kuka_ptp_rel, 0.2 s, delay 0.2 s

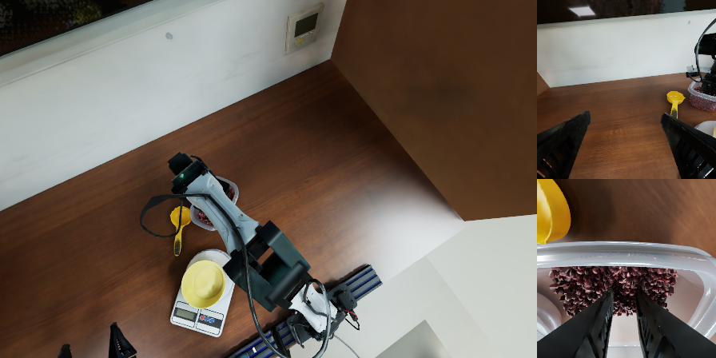R joints 16 129 104 -65 1 -21, 424 -128 44, 2 0 -100, 59 -80 1, 26. L joints -4 1 1 -6 2 6, 242 228 175, 99 -8 -11, -9 -99 -9, 96. Camera 229 -204 718, 26 -14 -95, -48 -88 0

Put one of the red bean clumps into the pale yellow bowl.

R: PTP_REL {A1 0.04, A2 0.12, A3 0.19, A4 -0.02, A5 0.15, A6 0.08}
R: GRIP(32.1)
